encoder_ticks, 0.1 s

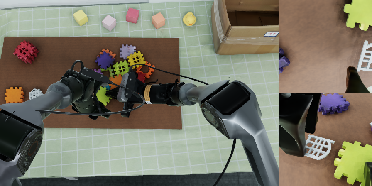R joints 37 138 -69 -56 -47 23, 339 110 30, 19 87 -45, 98 -21 -1, 0. L joints -24 108 -54 0 40 1, 277 167 45, -1 0 -100, -44 -90 0, 28. Camera -3 24 971, 34 -1 -94, -2 -100 0
2467,3621,1262,1416,1514,2305,0,1773,3273,1432,2044,2502,2058,28

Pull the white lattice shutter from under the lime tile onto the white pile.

2467,3621,1262,1416,1513,2305,0,1777,3253,1431,2051,2523,2058,17
